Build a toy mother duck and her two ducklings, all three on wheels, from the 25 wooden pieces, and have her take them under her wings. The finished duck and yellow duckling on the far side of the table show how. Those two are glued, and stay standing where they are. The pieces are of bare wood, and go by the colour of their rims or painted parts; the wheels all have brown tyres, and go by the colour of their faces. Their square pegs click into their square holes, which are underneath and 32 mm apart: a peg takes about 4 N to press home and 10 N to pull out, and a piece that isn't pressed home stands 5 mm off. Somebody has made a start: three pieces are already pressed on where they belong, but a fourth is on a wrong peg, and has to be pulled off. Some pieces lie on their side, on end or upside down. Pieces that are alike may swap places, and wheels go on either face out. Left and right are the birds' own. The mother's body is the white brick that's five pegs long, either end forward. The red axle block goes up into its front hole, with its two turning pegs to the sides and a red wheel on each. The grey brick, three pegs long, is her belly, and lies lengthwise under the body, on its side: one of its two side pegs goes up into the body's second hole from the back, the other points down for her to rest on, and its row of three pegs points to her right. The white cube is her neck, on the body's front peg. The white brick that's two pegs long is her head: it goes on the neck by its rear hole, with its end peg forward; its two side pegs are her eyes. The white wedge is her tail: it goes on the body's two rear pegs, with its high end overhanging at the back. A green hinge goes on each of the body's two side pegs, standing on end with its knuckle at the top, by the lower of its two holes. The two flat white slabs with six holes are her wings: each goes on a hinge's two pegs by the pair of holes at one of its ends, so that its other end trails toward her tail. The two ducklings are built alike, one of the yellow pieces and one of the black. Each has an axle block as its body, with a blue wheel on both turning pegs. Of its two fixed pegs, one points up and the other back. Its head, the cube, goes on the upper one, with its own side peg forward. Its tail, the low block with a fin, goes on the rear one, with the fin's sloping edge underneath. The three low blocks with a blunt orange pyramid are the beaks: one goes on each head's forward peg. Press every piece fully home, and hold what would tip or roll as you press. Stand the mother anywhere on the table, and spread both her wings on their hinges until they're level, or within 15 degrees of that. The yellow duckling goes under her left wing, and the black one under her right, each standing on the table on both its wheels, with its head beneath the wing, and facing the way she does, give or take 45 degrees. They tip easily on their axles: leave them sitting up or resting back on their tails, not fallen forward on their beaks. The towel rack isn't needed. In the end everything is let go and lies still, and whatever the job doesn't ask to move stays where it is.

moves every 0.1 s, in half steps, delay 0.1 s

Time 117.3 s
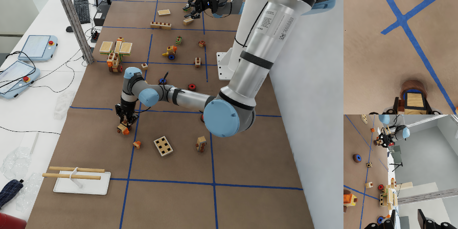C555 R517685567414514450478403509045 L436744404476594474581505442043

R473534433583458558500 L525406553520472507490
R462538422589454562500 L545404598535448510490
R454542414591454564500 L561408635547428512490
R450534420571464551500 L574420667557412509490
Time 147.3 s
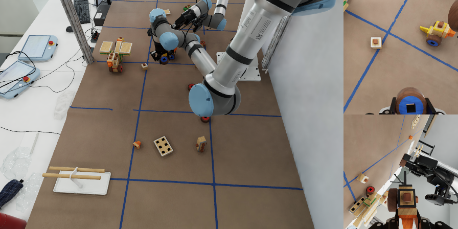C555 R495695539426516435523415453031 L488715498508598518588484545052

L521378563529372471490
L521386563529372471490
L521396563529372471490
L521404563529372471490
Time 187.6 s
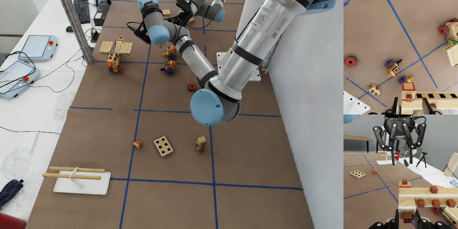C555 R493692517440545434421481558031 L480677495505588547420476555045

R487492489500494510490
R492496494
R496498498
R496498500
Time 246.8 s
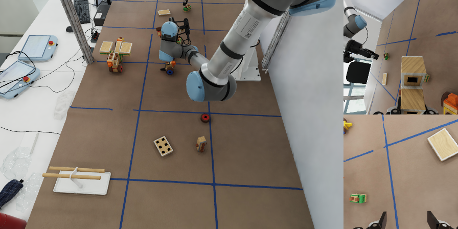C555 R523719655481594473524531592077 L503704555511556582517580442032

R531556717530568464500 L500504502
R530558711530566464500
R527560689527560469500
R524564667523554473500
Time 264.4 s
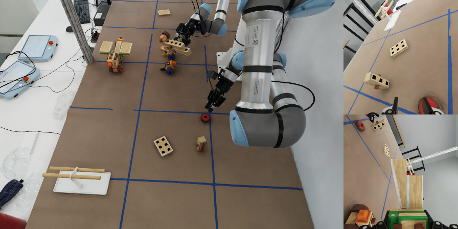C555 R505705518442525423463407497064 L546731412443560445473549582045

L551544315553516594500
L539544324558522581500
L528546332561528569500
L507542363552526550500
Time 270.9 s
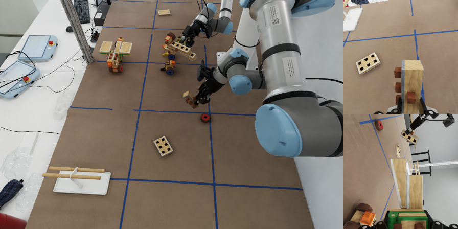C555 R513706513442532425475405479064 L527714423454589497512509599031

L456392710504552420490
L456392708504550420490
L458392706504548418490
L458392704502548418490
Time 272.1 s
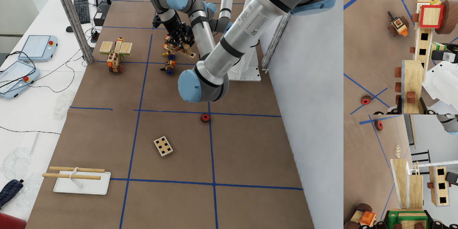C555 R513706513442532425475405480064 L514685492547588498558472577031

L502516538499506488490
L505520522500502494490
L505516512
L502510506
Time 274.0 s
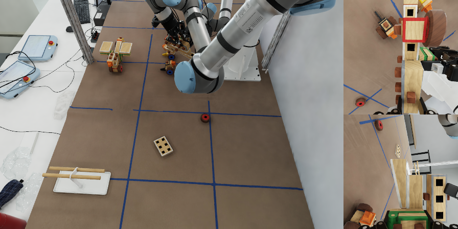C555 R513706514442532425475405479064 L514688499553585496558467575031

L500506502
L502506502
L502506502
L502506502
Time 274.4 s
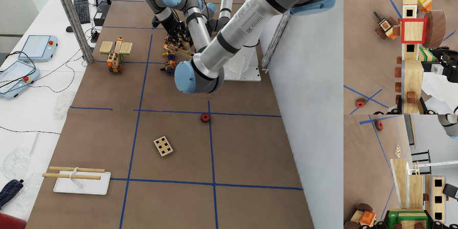C555 R513706514442532425475405479064 L515688500553585496558467574031

L502506500
L502508500
L502508498
L502510498
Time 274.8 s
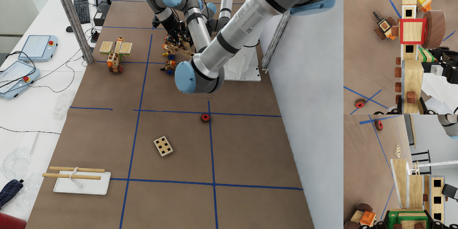C555 R513706514442532425475405479064 L515689500553585496558467574031

L502510498
L502510498
L502510500
R500496500 L500500500
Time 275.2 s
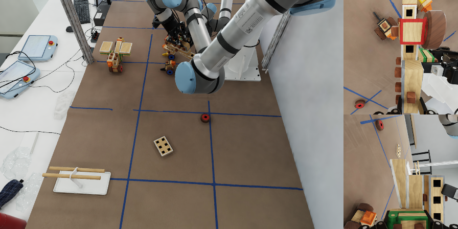C555 R513707514442532425475406479064 L515690500553585496558467574031

R500494500 L500500500
R500494498
R500494498
R500494498 L498494498
R500494498 L498490498
R500494498 L496490496
R500496500 L494490494504500498490
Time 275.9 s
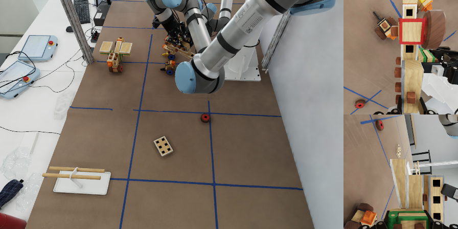C555 R513707514442532425475406479064 L515690500553585495558467574031

L494492494
L494494494
L494496494
L496498494
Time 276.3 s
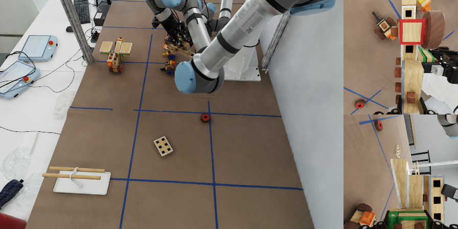C555 R513706513442532425475405480064 L515689500554584496558466574031

L496498494
L498498496
hold
hold
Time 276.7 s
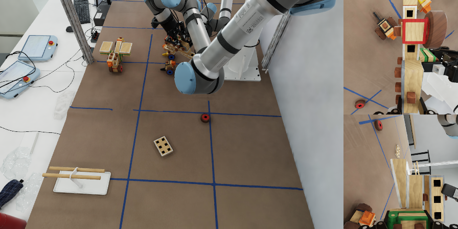C555 R513706513442532425475405480064 L514688499554584497558465574031

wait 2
L502500504498500498490
L502500506496500498490
L502500506
L502502506
L504504506
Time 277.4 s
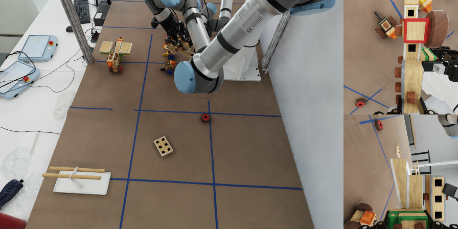C555 R513706514442532425475405479064 L514688499554584496558466574031

L504506506
L504506506
L502506504
L502508504
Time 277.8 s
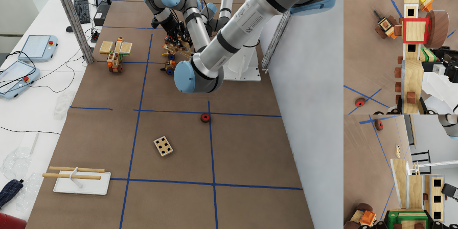C555 R513706514442532425475405479064 L514689499555584496558466575031

L502508504
L502508504
L504508504
L504510502
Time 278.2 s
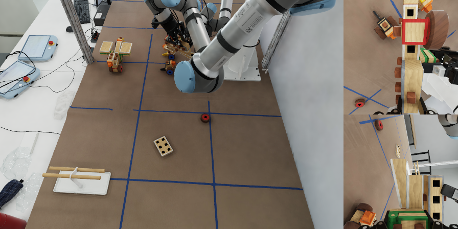C555 R513706514442532425475405479064 L514689500555584496558466574031

L504510502
L504510502
L504508500
L504508500
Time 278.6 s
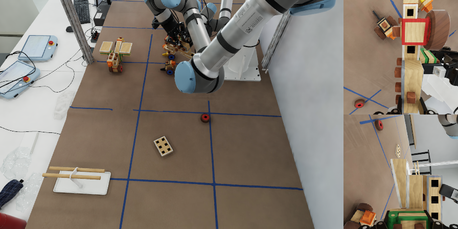C555 R513706514442532425475405479064 L515690500554584496558466574031

L504510500
L504510502502500500490
L502508502
L502508502
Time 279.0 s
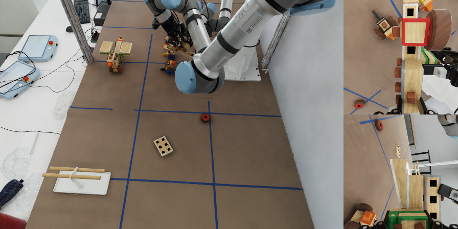C555 R513706514442532425475405479064 L515691500554584496558466574031

L504508502
L502508502
L504508502
L504506502
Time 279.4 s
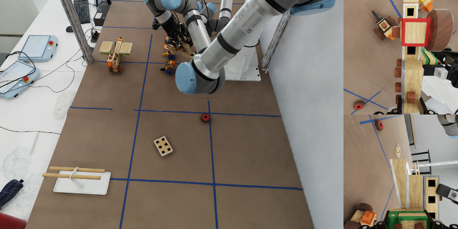C555 R513706514442532425475405479064 L515691500554584496558466574031

L502506502
L502504500
L502504500
L502504500
hold
hold
hold
L500500500
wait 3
L500500500500500500514
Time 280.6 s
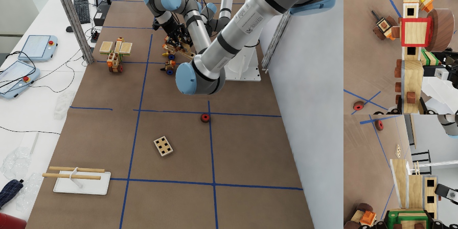C555 R513706514442532425475405479064 L515692500554584496558466574031

L500500500500500500514
L500498500500500500514
L500498500500500500514
L498496500500500500510
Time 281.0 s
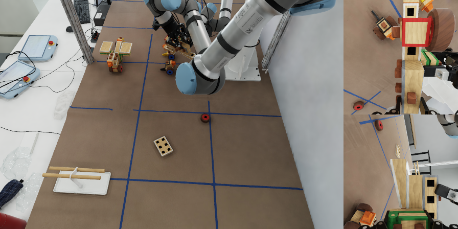C555 R513706514442532425475405480064 L515692500554584496558466574040

L496492500
L486480501
L478466503
L464446502
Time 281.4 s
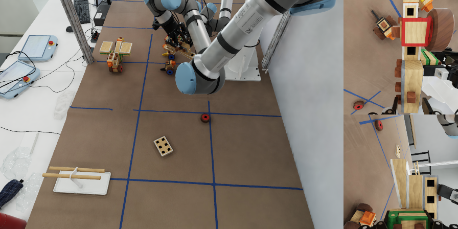C555 R513706514442532425475405480064 L515691500555584496558466574045

L454430502
R503496512498502502490 L450424496500500504500
R505492526 L449422490498502508500
R515478563488504503490 L461436484498504510500
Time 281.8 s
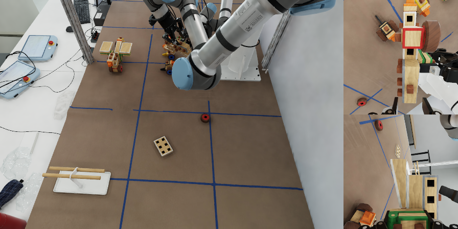C555 R513706514442531425475405480064 L510684500554584496558466574045

R527470599482506503490 L471452477499504512500
R537456640474510505490 L481468481498504510500
R544446672470512505490 L489480487500502508500
R549438694466514508490 L494488492
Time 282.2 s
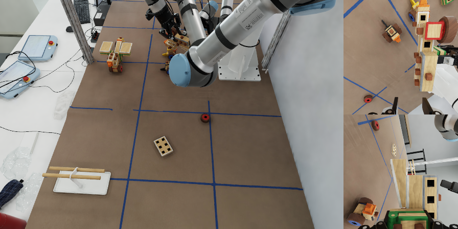C555 R515702524440526424476404487064 L507678498551586494560469573045

R554434706464514508490 L496492496
R554432712462516508490 L496496496
R555430716462516508490 L498498498
R555430718462516508490
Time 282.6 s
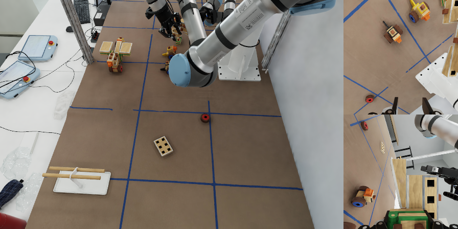C555 R522694551434511426479402504064 L506677498549587495561470573045

R555430720462516506490
R555432720462514506490
R555432720462514506490
R555434718462514508490
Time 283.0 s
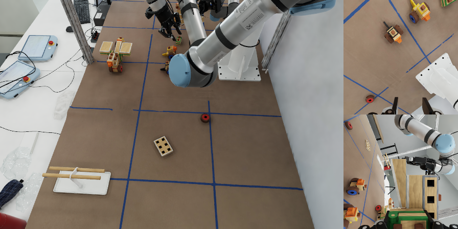C555 R528686574430498429483403519064 L506677497549587495561470573045

R553434716462516508490
R547442694466514506490
R540450672470512505490
R530462633478510503490
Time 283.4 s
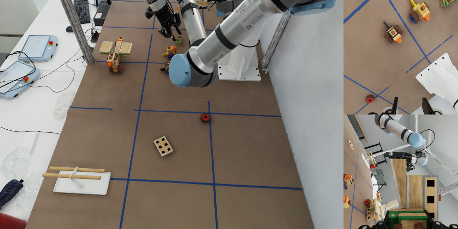C555 R535678599426485434487407535064 L506677497549587495561470573045

R523472599484508503490
R513484563490504500490
R508490538494502500490
R505496522
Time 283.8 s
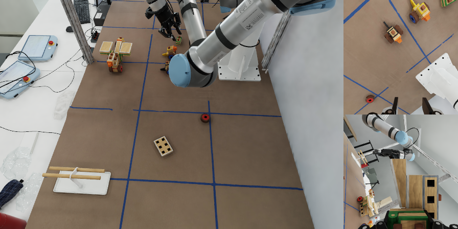C555 R538674612424479438490410543064 L506677497549587495561470573045

R503498512
R502500506
R500500504
hold
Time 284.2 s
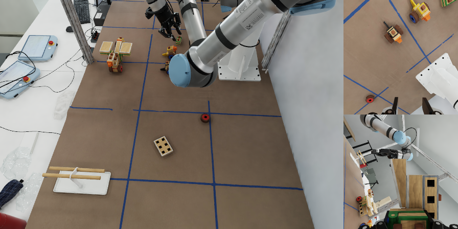C555 R538673613424479439490411544064 L506677497549587495561470573045

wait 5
L501508512502504502500
L501514524504508504500
L501536558513518511500
L500554588521526517500
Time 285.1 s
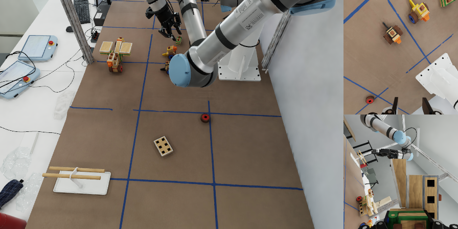C555 R538673614424479438490411544064 L506678499548587495562470572045

L502578624529538525500
L503594654537546528500
L504606674542552532500
L507612686544554534500
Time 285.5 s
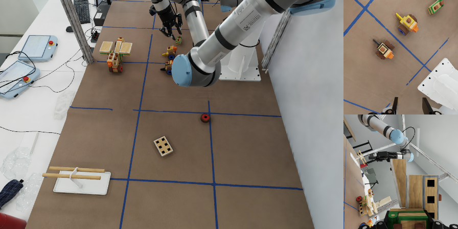C555 R538673614424479438490411544064 L506686512540592498574469559045

L507616692546556536500
L507616694546556536500
L510616696546558536500
L510616696546558536500
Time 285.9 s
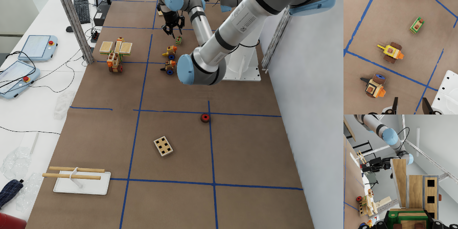C555 R538673614424479438490411544064 L507700534527596508590472534045

L510616696546558536500
L510616696546558536500
L509616690544556534500
L509614684542552534500
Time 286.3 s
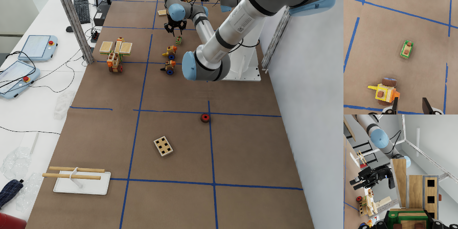C555 R538673614424479438490411544064 L508714558516596521598482506045

L508608662537546528500
L509600642531538525500
L507586606523528517500
L508574578515518513500
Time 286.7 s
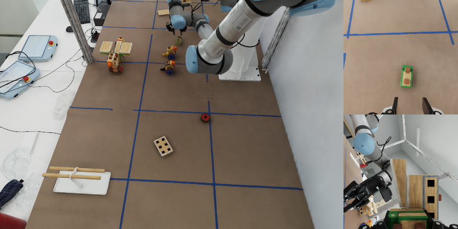C555 R538673614424479438490411544064 L509729580510593534598496483045

L506556550508510508500
L504540532504506504500
L503524518
L500514510
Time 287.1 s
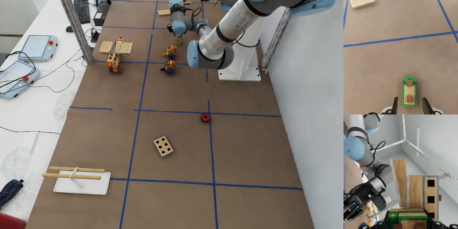C555 R538673614424479438490411544064 L509735585509593537598499479045

L500508506
L500504502
hold
hold
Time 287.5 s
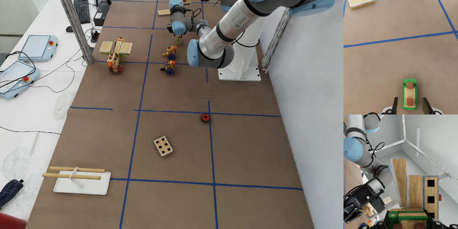C555 R538673614424479438490411544064 L510736586509592537598500478045

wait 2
L500508504
L502516506502502502500
L505532512
L505544518
L507554522
